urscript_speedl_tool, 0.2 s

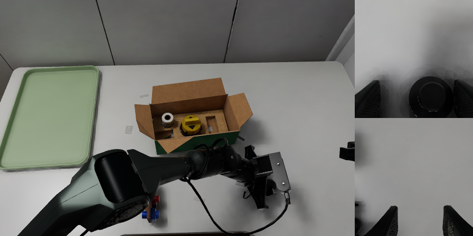R 382 483 229, 3 82 58, 100 -1 -4, 36. L 252 686 225, 71 70 3, 5 0 -100, 56. Camera 698, 0 85 53, 100 0 0

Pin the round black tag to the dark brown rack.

speedl(in_tool([0.000, 0.000, 0.000, 0.00, 0.00, 0.00]), a=5) # right
rq_move(165) # right
speedl(in_tool([-0.004, 0.002, -0.004, 0.00, 0.00, 0.00]), a=5) # left
rq_move(113) # left
